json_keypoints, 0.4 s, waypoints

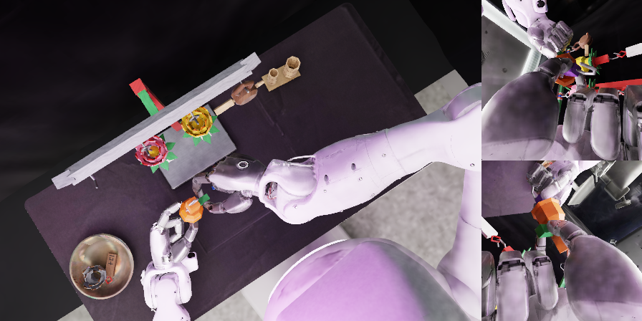R 403 105 292, -2 74 -67, -99 9 12, 10, tips -45 -84 191, -44 -103 193, -27 -77 97, -7 -80 91, 11 -88 81. L 397 150 239, 10 -98 19, 99 7 -14, 12, tips -45 84 190, -45 105 190, -27 77 97, -6 80 92, 12 87 83. Camera 379 24 1045, 6 -5 -100, -58 -81 0
{"right": {"points": [405.3, 15.6, 372.2, 418.4, 103.3, 290.0, 388.5, 105.9, 293.6], "thumb": [-45.4, -84.4, 191.3], "index": [-44.1, -103.1, 192.6], "middle": [-27.0, -77.2, 96.6], "ring": [-6.7, -79.9, 90.8], "little": [11.1, -87.8, 80.9]}, "left": {"points": [385.4, 267.6, 216.7, 413.2, 151.6, 237.3, 381.5, 149.2, 241.7], "thumb": [-44.5, 84.4, 189.6], "index": [-44.8, 105.1, 190.4], "middle": [-27.2, 77.1, 97.1], "ring": [-6.4, 80.3, 92.3], "little": [12.0, 87.4, 83.2]}}

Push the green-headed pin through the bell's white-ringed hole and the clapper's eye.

{"right": {"points": [405.3, 18.9, 373.5, 413.6, 107.0, 291.9, 393.8, 108.7, 294.2], "middle": [-27.1, -77.3, 96.5], "ring": [-6.6, -79.8, 90.9]}, "left": {"points": [385.4, 267.4, 217.1, 407.1, 150.9, 238.5, 387.4, 149.4, 241.2], "thumb": [-44.6, 84.2, 189.7], "index": [-44.7, 105.0, 190.4], "ring": [-6.5, 80.3, 92.2]}}
